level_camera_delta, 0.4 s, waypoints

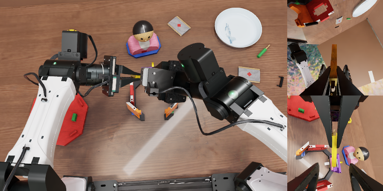R 21 604 259, -63 65 43, 10 -48 87, 48. L -27 610 267, 91 41 13, 9 -47 88, 9. Camera 850, -2 94 33, 100 2 0

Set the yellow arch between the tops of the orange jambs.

R480523512499500500501 L500500500500500500491
